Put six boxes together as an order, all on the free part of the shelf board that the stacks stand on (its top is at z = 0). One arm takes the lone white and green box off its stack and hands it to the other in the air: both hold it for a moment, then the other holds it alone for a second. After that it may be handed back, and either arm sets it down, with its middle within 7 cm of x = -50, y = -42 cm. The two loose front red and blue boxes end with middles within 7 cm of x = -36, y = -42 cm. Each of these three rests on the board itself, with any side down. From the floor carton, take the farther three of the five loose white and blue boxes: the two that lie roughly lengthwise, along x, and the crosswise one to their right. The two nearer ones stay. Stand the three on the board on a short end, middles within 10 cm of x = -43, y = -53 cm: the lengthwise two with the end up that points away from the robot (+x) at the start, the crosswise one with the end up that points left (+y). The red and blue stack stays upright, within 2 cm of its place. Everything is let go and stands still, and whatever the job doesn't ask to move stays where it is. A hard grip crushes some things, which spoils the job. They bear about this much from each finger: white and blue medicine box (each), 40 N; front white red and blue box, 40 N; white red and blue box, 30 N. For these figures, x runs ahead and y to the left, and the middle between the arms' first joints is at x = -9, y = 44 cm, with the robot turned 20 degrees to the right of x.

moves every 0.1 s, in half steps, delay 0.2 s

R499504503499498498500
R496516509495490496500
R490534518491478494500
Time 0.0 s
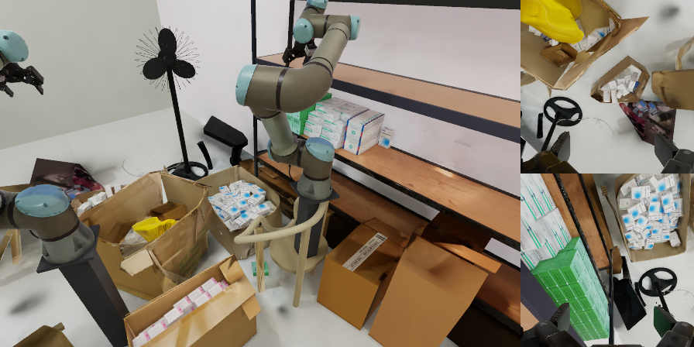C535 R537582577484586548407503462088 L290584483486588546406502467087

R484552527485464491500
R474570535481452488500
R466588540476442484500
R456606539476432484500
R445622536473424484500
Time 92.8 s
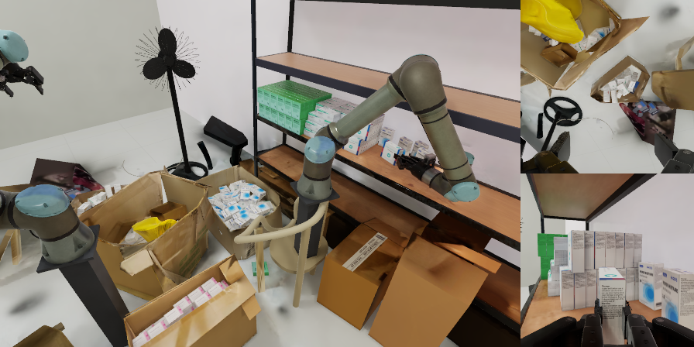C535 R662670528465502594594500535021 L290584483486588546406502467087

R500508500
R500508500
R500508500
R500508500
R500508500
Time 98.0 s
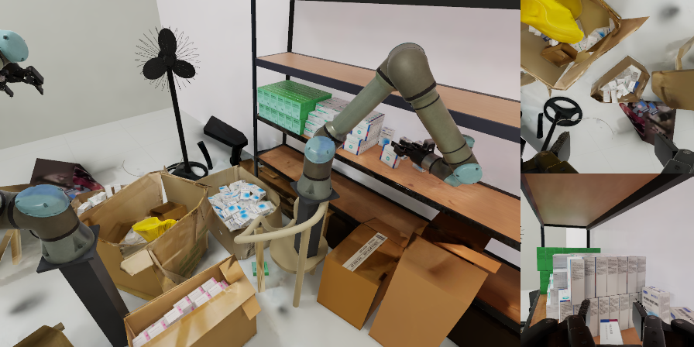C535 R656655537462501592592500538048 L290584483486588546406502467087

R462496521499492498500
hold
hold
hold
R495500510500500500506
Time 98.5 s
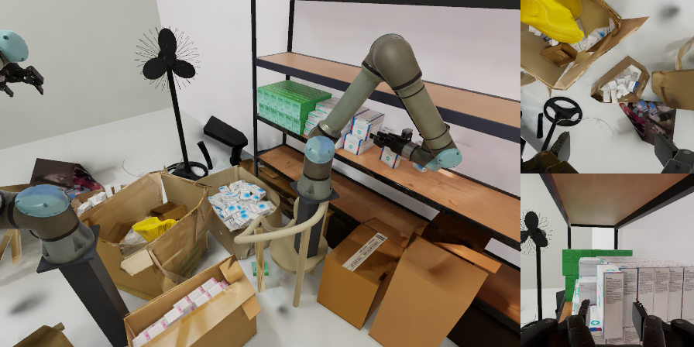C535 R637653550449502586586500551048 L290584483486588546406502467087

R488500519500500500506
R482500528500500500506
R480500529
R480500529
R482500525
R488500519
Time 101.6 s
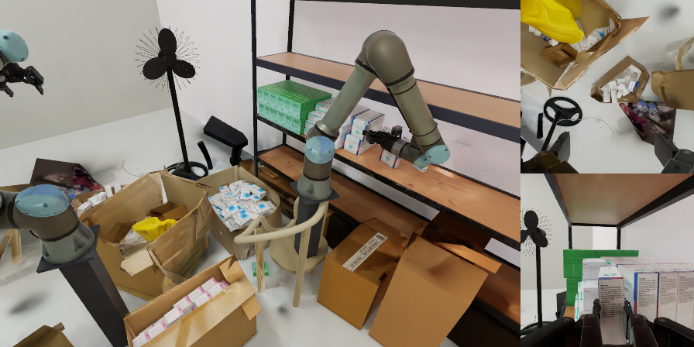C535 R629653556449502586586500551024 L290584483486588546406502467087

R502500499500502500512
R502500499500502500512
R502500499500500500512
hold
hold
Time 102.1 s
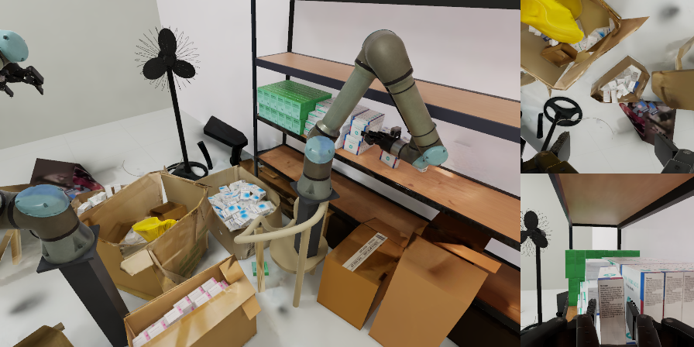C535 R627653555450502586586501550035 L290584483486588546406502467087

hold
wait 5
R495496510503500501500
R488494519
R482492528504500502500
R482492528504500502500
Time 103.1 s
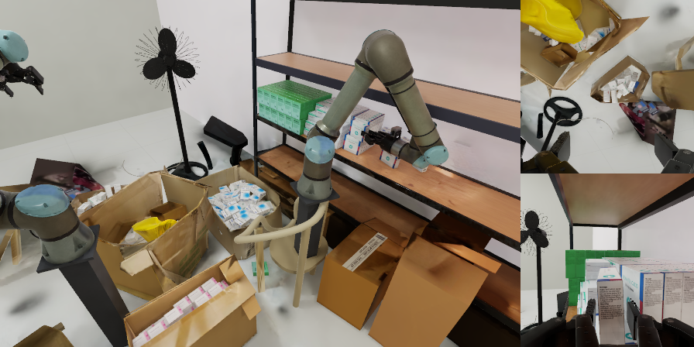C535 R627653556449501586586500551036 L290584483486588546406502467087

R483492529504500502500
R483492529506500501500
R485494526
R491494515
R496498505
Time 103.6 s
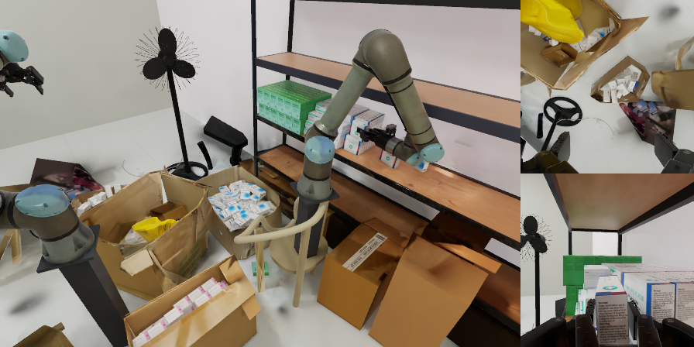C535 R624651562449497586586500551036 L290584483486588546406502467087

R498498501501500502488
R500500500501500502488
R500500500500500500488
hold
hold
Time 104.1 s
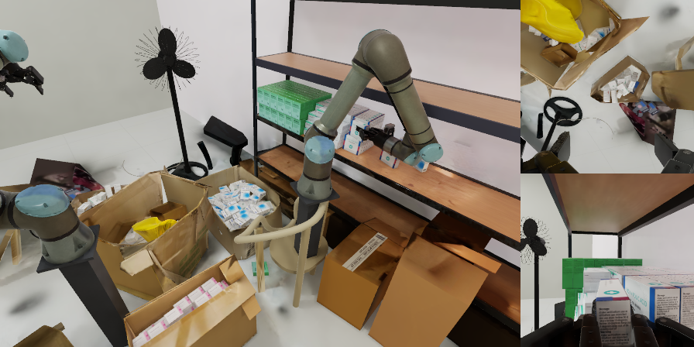C535 R623650563450496586586500550025 L290584483486588546406502467087

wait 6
R497492495
R494486487
R500486477
R508494471
R512498469
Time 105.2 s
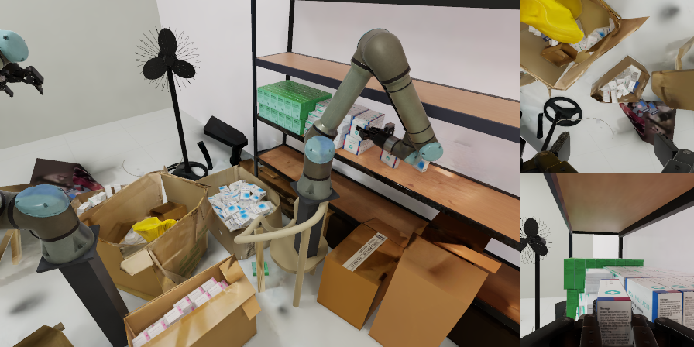C535 R622649562449497586586500551024 L290584483486588546406502467087

R513498471
R511498472
R513498475
R510498478
R509498480
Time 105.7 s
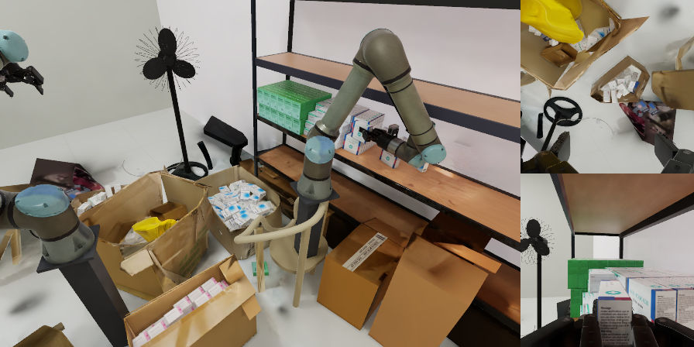C535 R624648556449497586586500551024 L290584483486588546406502467087

R507498481
R508498483
R507500484
R508500486
R506500487
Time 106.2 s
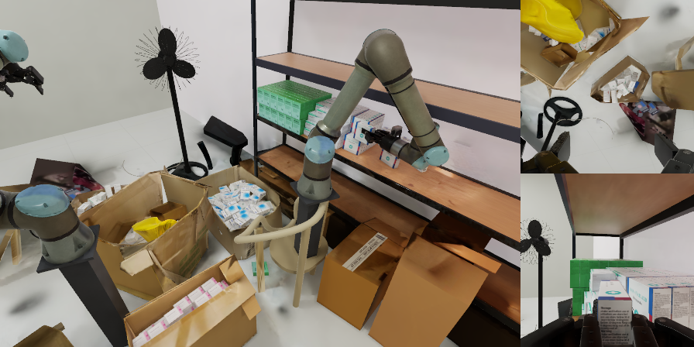C535 R626648552449497586586500551024 L290584483486588546406502467087

R507498489
R505500490
R509492485
R511488479
R512484478
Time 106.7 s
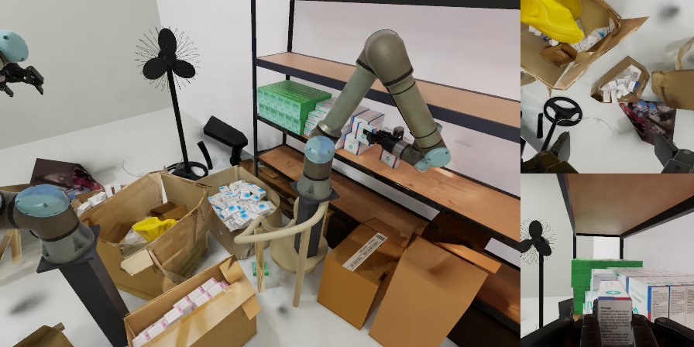C535 R627648549449497586586500551024 L290584483486588546406502467087

R507492489
R504496495
hold
hold
R521524477500506500500
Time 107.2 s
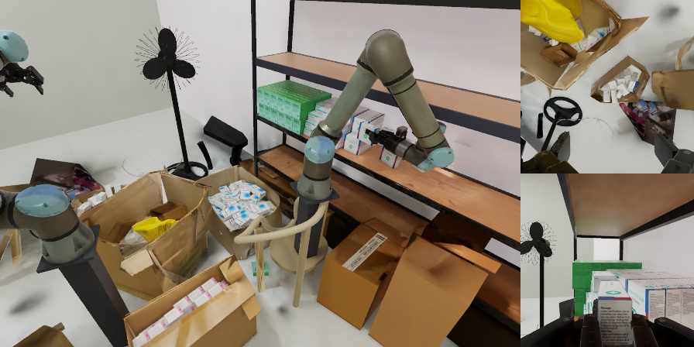C535 R628646546449496586586500551024 L290584483486588546406502467087

R558580427500520500500
R583630380500534500500
R571624386500532500500
R534568437500518500500
R508520483
hold
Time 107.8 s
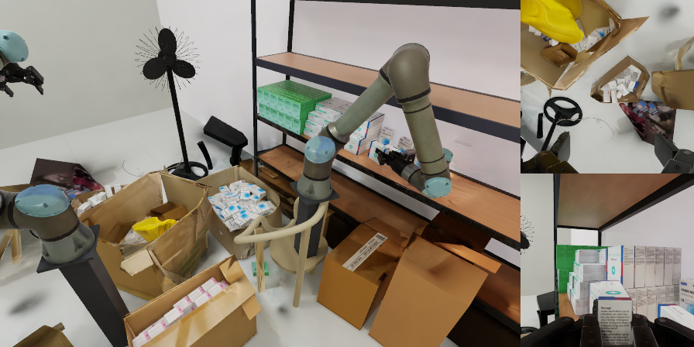C535 R640665529465496593594500535024 L290584483486588546406502467087

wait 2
R502504499
R502508499
R500512500
R500512500
R500510500
R500510500
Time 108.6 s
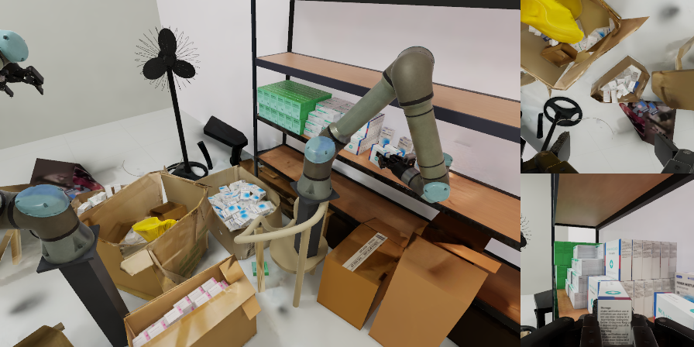C535 R640667528466497594594500534024 L290584483486588546406502467087

R500508500
R500508500
R500506500
R500508500
R500506500
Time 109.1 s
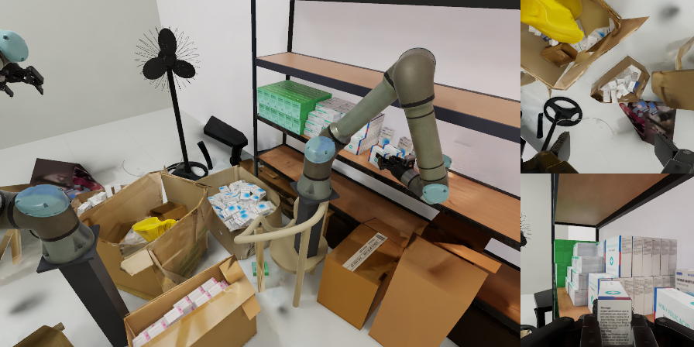C535 R640669528466497594594500534024 L290584483486588546406502467087

R500508500
R500506500
R500508500
R500506500
R500508500
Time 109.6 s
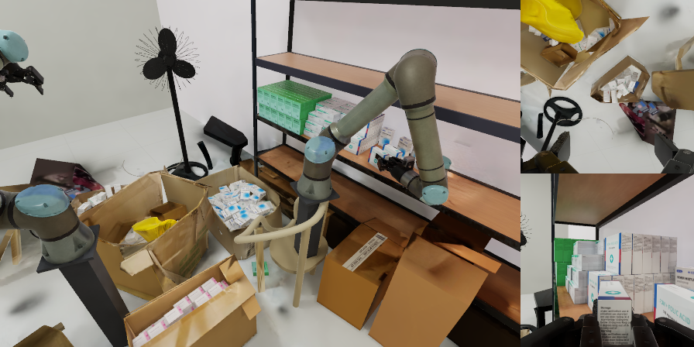C535 R640670528466497594594500534024 L290584483486588546406502467087

R500506500
R500506500
hold
hold
hold
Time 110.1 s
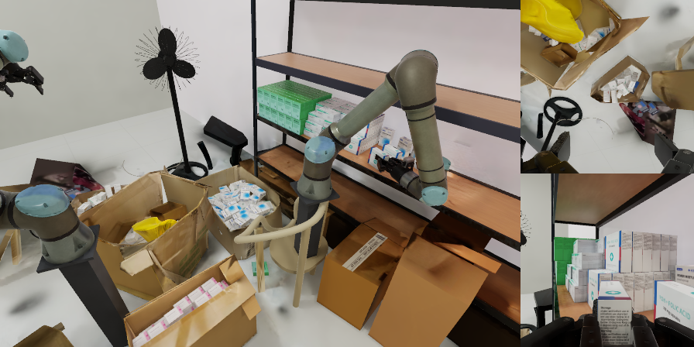C535 R640671528466497594594500534024 L290584483486588546406502467087

hold
R502500499500500500520
R502500499500500500520
R502500499500500500520
R500500500500500500508
hold
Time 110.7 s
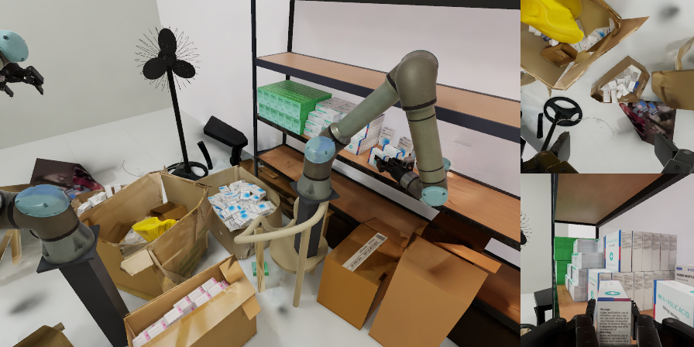C535 R640672528466497594594500534040 L290584483486588546406502467087

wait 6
R500488500
R501476497
R501466497
R501466494
R502466496
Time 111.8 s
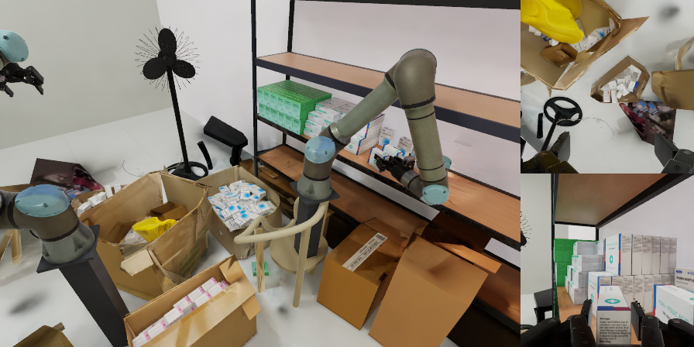C535 R640669528466497594594500534044 L290584483486588546406502467087

R501468494
R501480497
R501478497
R502476496
R502466496
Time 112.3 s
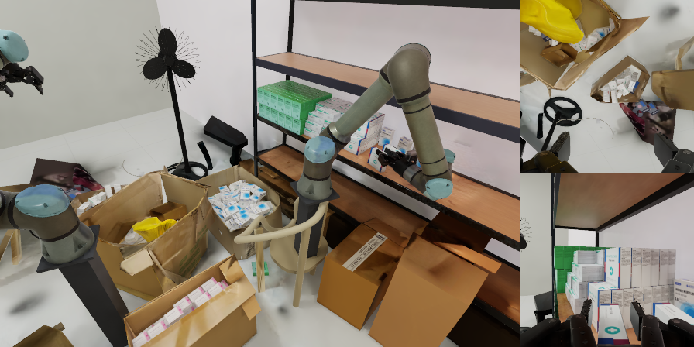C535 R641663527466497594594500534044 L290584483486588546406502467087

R501468494
R501466497
R501466494
R501478497
R501490497
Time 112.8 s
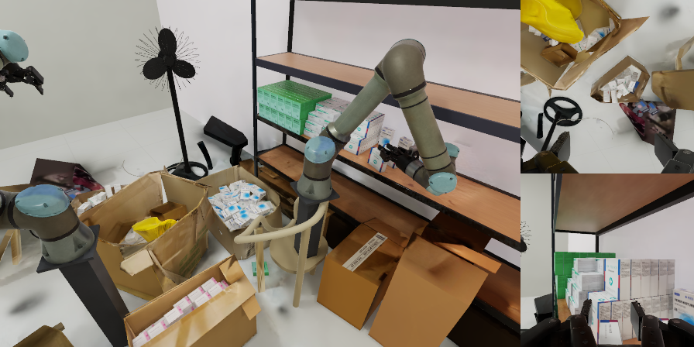C535 R641656526466496594594500534044 L290584483486588546406502467087

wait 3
R498500501
R494498501493498497500
R487498501486498492500
R479496501475496487500
R475498501468498482500
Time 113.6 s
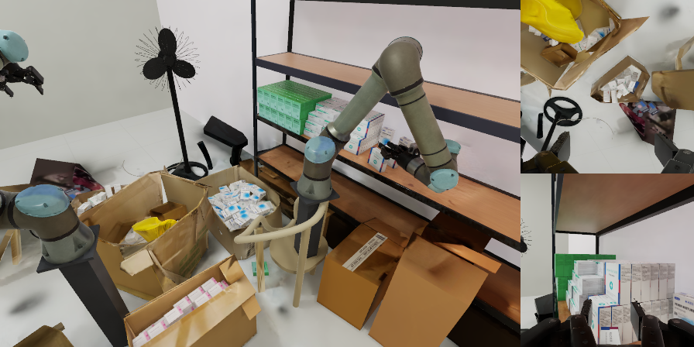C535 R641653526465499594594500535044 L290584483486588546406502467087

R472498501461500479500
R473502498458504477500
R475504494452506476500
R479506489448510473500
R484508486446514470500
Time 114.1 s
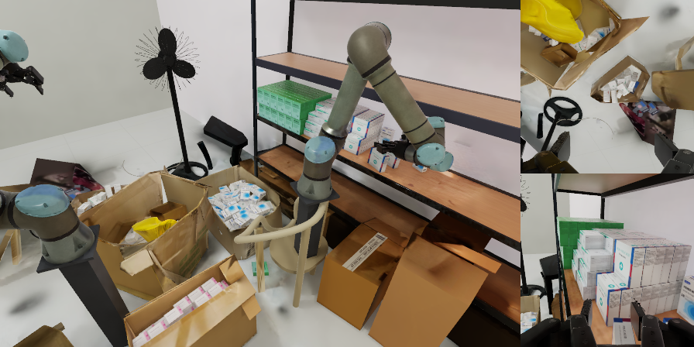C535 R635653526467529590593496535044 L290584483486588546406502467087

R490508480445518468500
R498508478447522467500
R505504474448526466500
R510500470455530465500
R513494468457530465500
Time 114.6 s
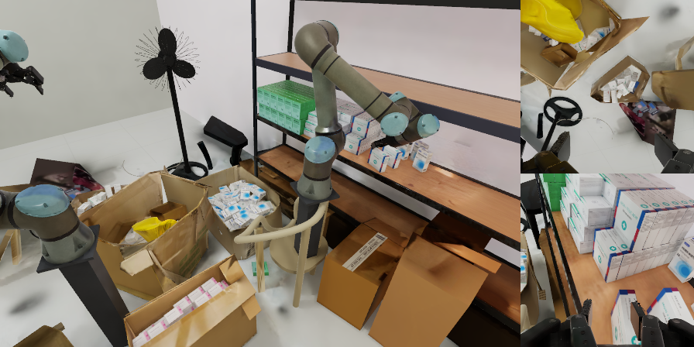C535 R632655522490569571595486527044 L290584483486588546406502467087

R514492470463530467500
R515488472468528468500
R513488475475526471500
R512486478480522475500
R509490485486516481500
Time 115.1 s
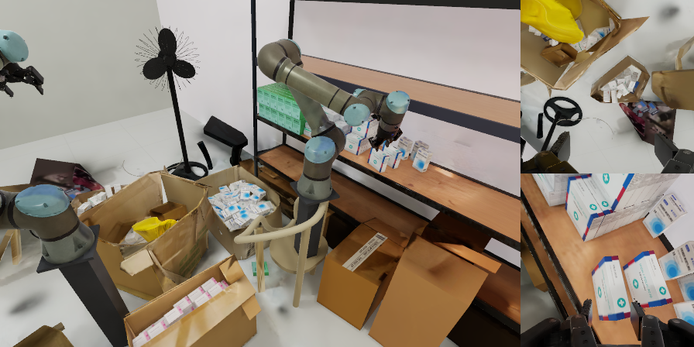C535 R635653515525585546594467512044 L290584483486588546406502467087

R505492490490508487500
R502498496497504495500
hold
hold
hold
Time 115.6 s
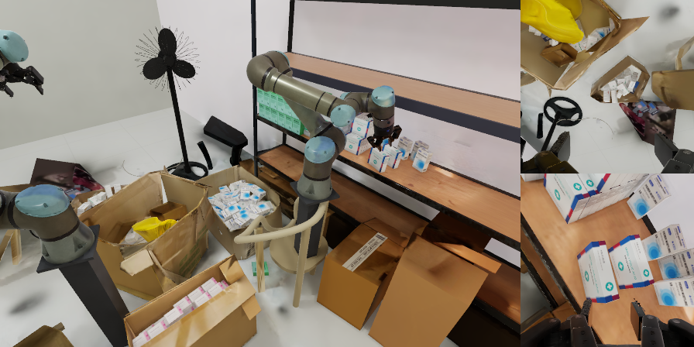C535 R637651513538586535590457506044 L290584483486588546406502467087

hold
R498502501498498501500
R493510504492494503500
R485520507483488503500
R481528507474482504500
R477534509467478504500
R477534509461476501500
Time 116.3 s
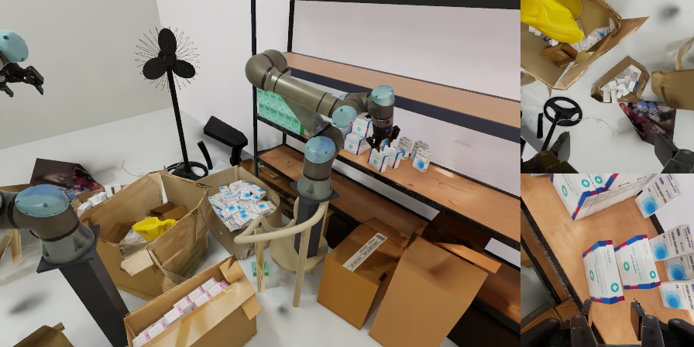C535 R635653513536588531590459513044 L290584483486588546406502467087

R481532512457474496500
R487524513454474491500
R492516517453474485500
R493502523454474479500
R496490528457476472500
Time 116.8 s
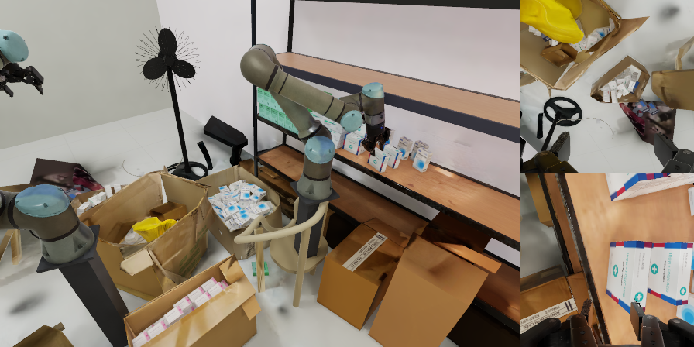C535 R632660516534594508584466542044 L290584483486588546406502467087

R496480535462478469500
R494472539469480465500
R489464542475480464500
R485460540481484465500
R484462538486486469500
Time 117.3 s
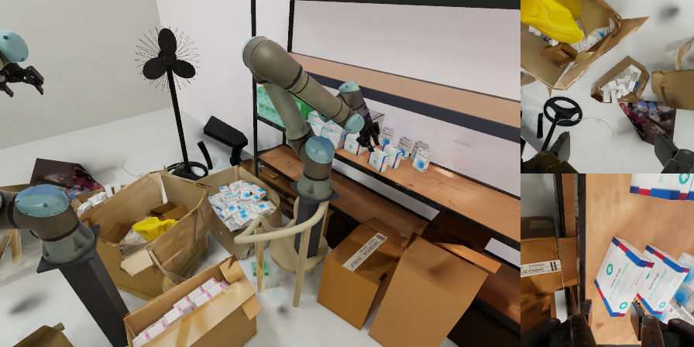C535 R630656523555583489566465566044 L290584483486588546406502467087

R484466531490490473500
R484474524495492480500
R488484515497496488500
R494492506
hold
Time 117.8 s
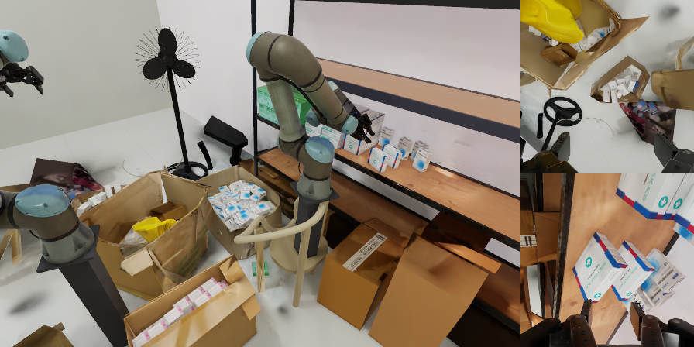C535 R627648530573567487552458575044 L290584483486588546406502467087

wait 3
R500500507502498499500
R497500525510496496500
R493500549519494493500
R484502573530492491500
R474502591537490491500
